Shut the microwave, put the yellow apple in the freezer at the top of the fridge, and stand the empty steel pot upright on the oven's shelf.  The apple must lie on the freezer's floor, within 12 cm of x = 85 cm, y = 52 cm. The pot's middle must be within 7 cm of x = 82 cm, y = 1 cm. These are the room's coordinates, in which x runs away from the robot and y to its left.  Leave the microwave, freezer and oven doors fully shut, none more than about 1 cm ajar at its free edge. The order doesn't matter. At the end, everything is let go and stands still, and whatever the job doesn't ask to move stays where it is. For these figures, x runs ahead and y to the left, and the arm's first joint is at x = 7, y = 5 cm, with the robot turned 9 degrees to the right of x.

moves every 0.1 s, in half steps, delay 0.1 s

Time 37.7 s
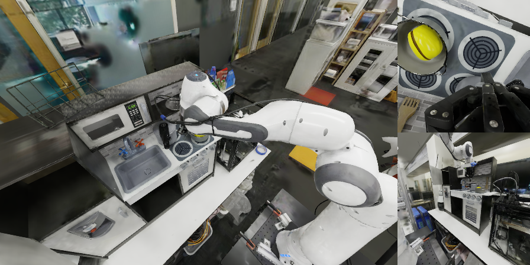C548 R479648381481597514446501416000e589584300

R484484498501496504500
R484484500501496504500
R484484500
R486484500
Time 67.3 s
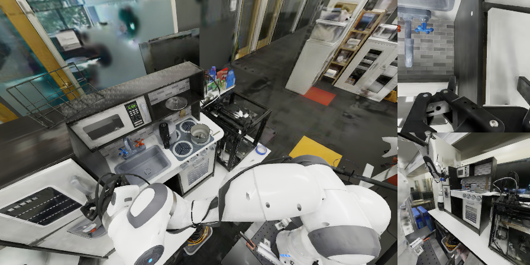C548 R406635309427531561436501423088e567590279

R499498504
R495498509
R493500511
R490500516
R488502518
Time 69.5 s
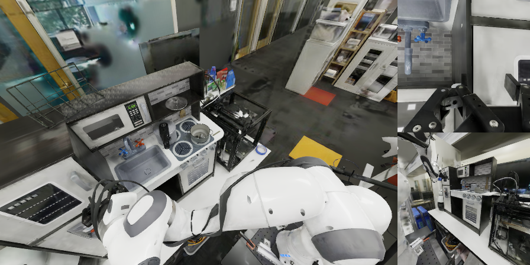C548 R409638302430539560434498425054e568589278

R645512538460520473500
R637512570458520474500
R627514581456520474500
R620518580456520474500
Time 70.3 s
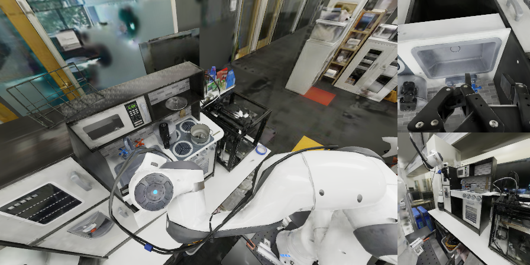C548 R441643318459581541418487444048e586580278

R658532607465502481500
R664538604472496486500
R665542600481488493500
R669546595487482496500
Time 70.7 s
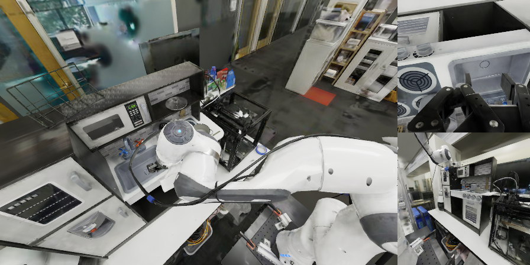C548 R461649335468592523417485446048e594578279

R666548590494476503500
R662548586499472510500
R657552581502472514500
R652552578504474516500
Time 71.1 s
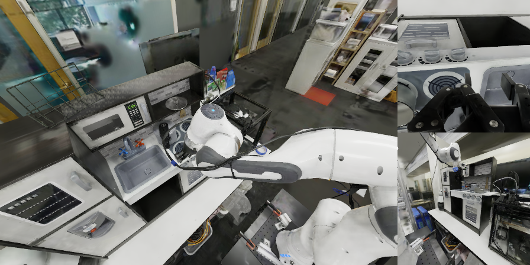C548 R479655348467593514424483438048e602577278

R645560571501482524500
R636566566496490531500
R616570548487508538500
R594572533482522541500
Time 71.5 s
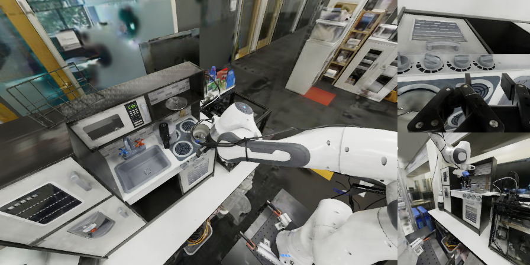C548 R501666363454589506435472429048e611576278

R562566513478532542500
R542560500475538540500
R531554494475542536500
R527552494474542532500
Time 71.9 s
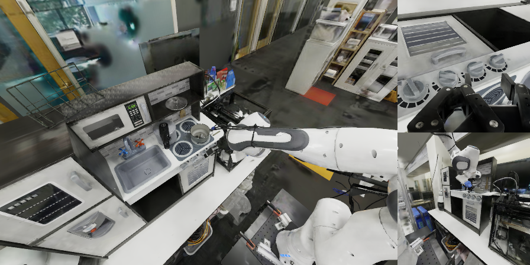C548 R509675366436577503435448444048e614576280

R528552498476542530500
R529552502476540528500
R531556506474542528500
R531560506472542528500
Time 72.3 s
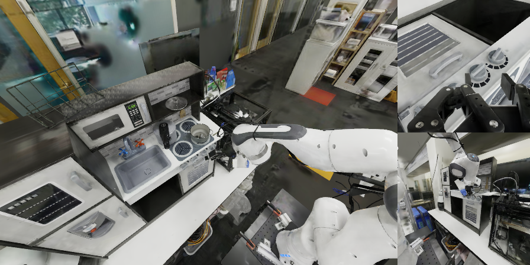C548 R509682365424564506438430465048e614576282

R531566504468544531500
R531568502467544535500
R533572501465546537500
R535576501463548538500
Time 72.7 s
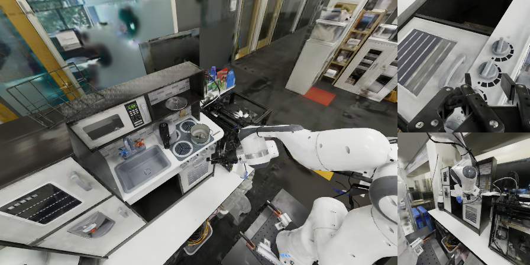C548 R511689366415550515448415490048e609577285

R533580501461548538500
R531582502459548538500
R506578511466538531500
R481576521473530522500
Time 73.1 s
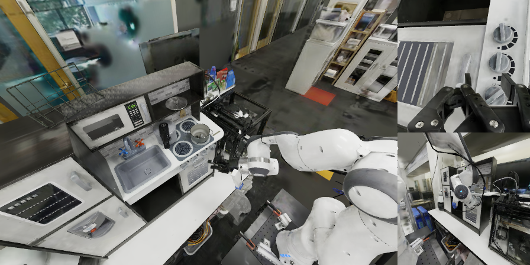C548 R511698366410534528469406516048e601579289

R467564523483518510500
R458554520486510502500
R471538512488504500500
R487526506490502497500
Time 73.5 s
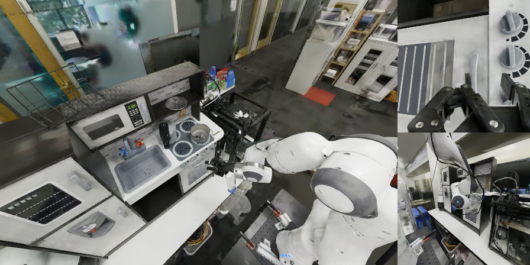C548 R506705369411529535478405523048e588582293

R502518502488504500500
R510514499488504500500
R513512494488504500500
R513512494488504500500
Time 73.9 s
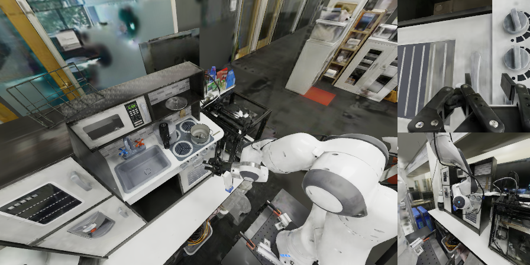C548 R504706371411529535478405523048e585584294

R513512494490502499500
R511510494492502499500
R511508494
R510504497
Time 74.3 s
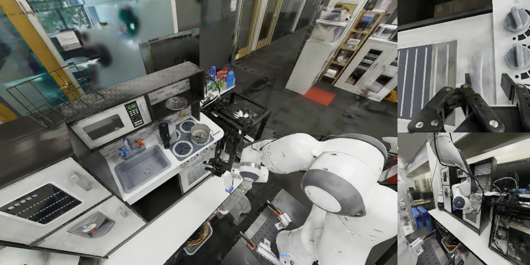C548 R505708370411530535479406527048e585584294

R506500497
R504498499
R502496498
R500496498
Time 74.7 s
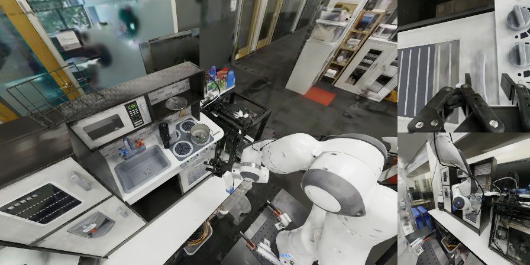C548 R505708370412531535479407529048e585584294

R499496496
R499496496
R499494496
R500494498
R500494498
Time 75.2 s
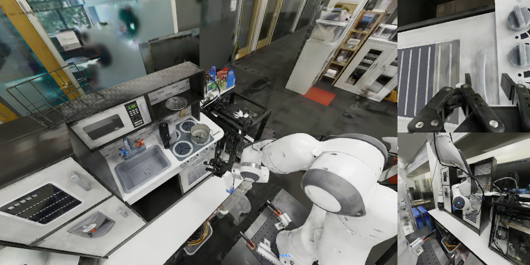C548 R505708370411531535478407528048e585584294

hold
hold
hold
hold
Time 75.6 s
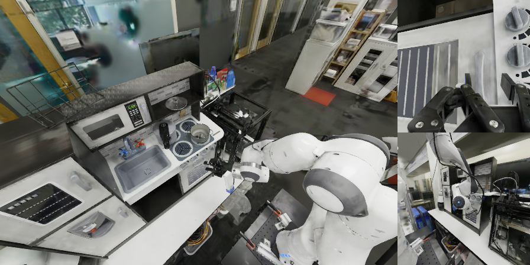C548 R505708370411531534479406528048e585584294

hold
R481510509500500498485
R460518518502500498485
R451522523502500498489
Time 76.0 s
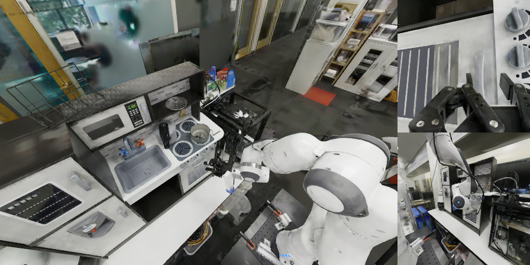C548 R505708369411531534478406528041e585584294

R448528532
R450532535
R454536535
R456534532
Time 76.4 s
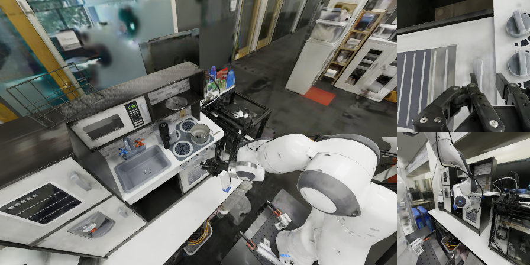C548 R499708371411531533478406527034e582585295

R456532532
R465528527
R475524524
R482522519
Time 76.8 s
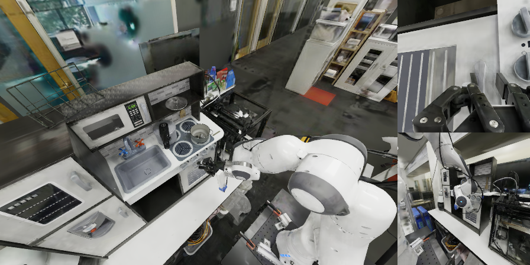C548 R495710373411531532477406527034e578588296

R486518518
R488516516
R488516516
R488516512
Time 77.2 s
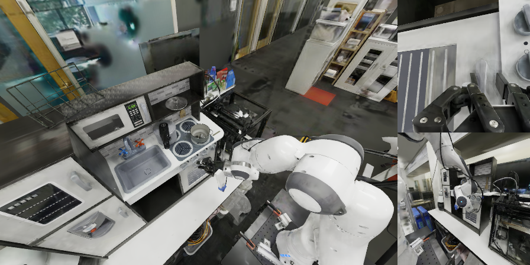C548 R495711374411531533478406527034e576589297

R491514507
R492508503
hold
hold
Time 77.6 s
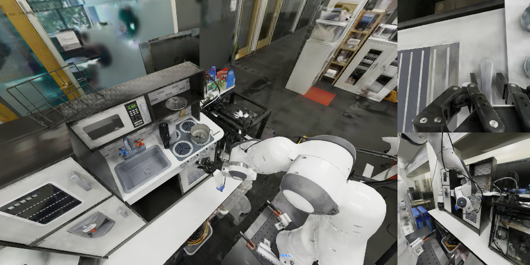C548 R493713375412532534477407528034e574590297

R502496500
R504496499
R504496499
R504496499
R504496499
R504496499
R504496499
R504496499
R504496497
R501496496
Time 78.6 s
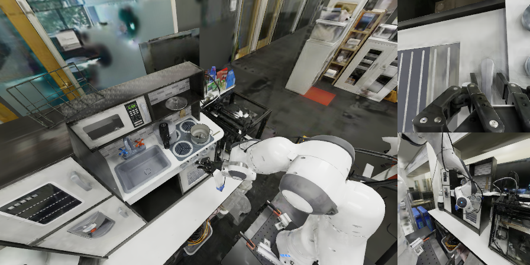C548 R493713375412532535477407528034e573590297

R501496496
R501496496
R501496496
R501498496
R501500496
R502500498500498500467
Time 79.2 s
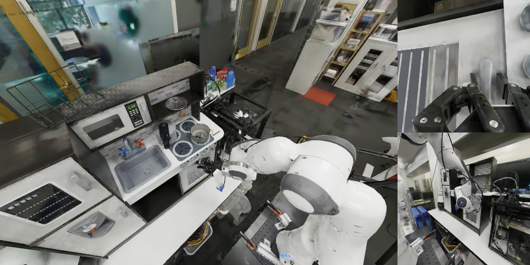C548 R493713375412531535478407528034e574590297

R502500498500498500467
R500500500500498500470
R500500500500498500479
R500500500500498500482
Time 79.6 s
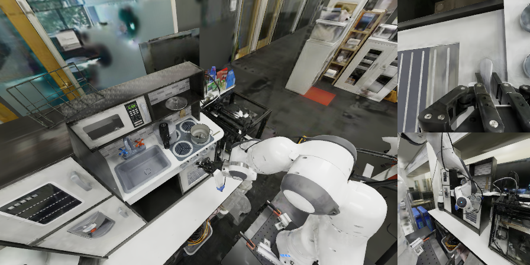C548 R493713375412531535478407528019e574590297

R500500500500498500482
R500500500500498500482
hold
hold
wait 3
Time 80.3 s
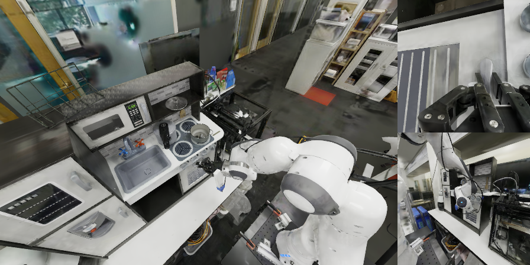C548 R493713375412532534477407528019e574590297

hold
R507500493502496500490
R518500483504490499490
R534500471508484499490
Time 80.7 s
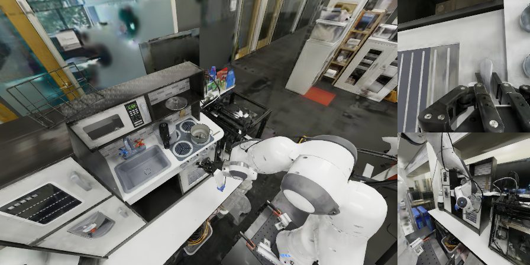C548 R494713375411532533477407528019e574590297

R549500461510478499490
R568500454514472498490
R586500450516468496490
R601500454518466496490
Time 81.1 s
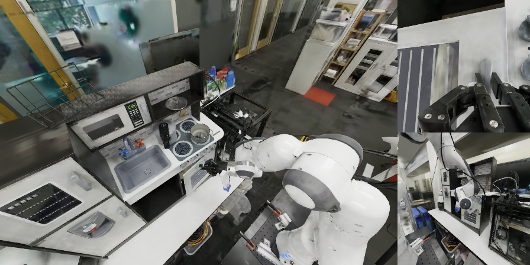C548 R499713370408531522474406522018e577589298

R611500458518466498490
R615500472518466499490
R617500484520466499490
R615500498520466501490
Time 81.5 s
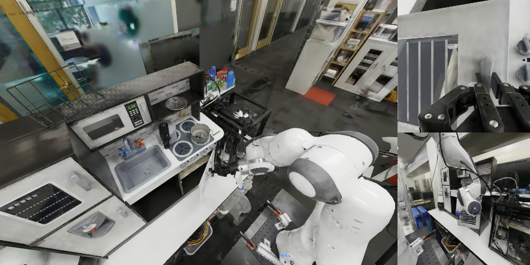C548 R515713363405531505469405510018e583587302

R610500509520466501490
R600500520519466503490
R589500528517464504490
R571500532513466506490
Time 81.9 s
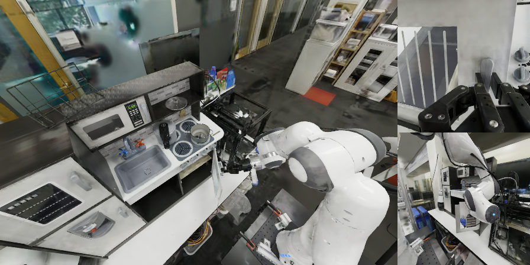C548 R533712364406533491467405497018e587588307

R559500534511468507490
R543500530511474507490
R534500528509480507490
R521500521507486505490
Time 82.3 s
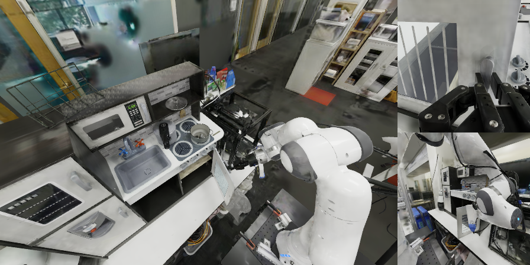C548 R542712367408532479469405489018e587592314

R510500517507492505490
R506500513507494505490
R502500512507496505490
R502500512507496505490
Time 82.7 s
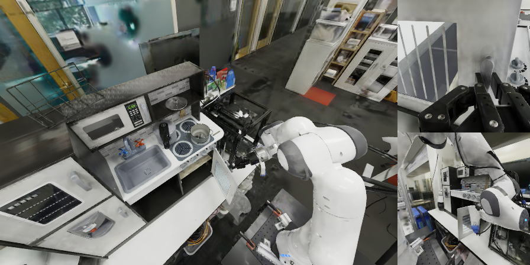C548 R544712368408532476470405488018e586594316

R501500510507498505490
R499500510505498503490
R497502508
R497502506
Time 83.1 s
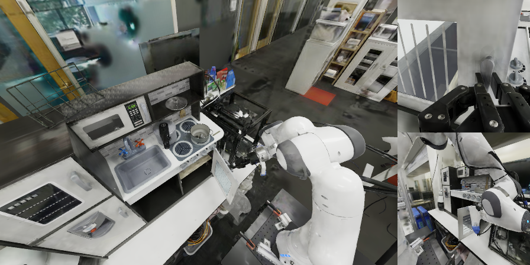C548 R544712369408531475472405486018e586595317

R495502507
R495502507
R495502507
R495502507
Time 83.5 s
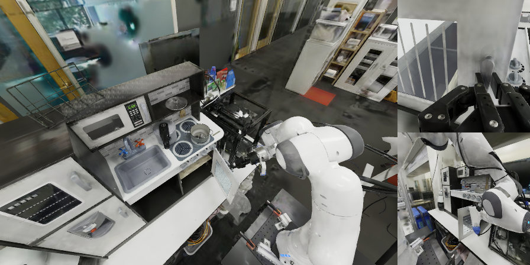C548 R545712369408531475472405486018e586595318

R495502507502500500515
R495502507502500500515
R495502507502500500515
R494502503498502498507
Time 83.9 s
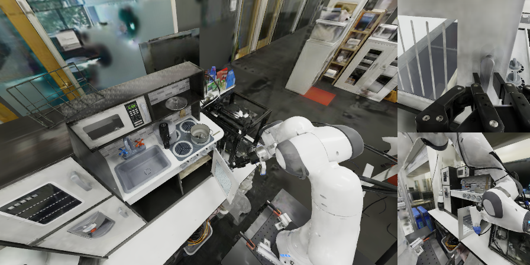C548 R544712370408531475473405484029e586595318

R495506497
R497506494
R497506494
R497502496
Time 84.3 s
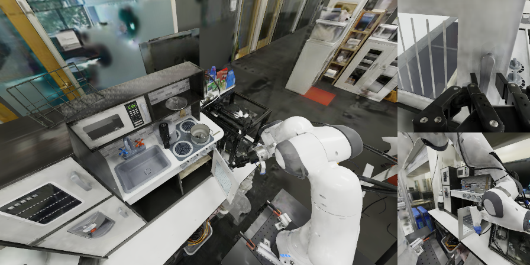C548 R544712370408531475473405483033e585596318

hold
hold
hold
R517492506
